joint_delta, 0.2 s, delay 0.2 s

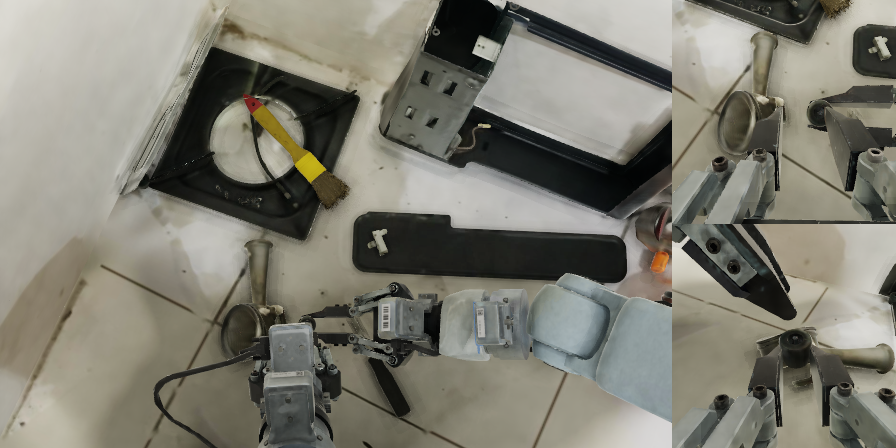R joints -38 61 -52 61 20 34 -23, 302 75 84, 8 94 -34, 99 -4 14, 18. L joints 78 -60 24 -108 -46 9 -59, 289 92 119, 66 3 -75, 6 -100 1, 27. Camera 107 50 1188, 27 -1 -96, -2 -100 0

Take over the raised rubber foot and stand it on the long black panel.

R431474564515517483577482 L483458417522432487443501
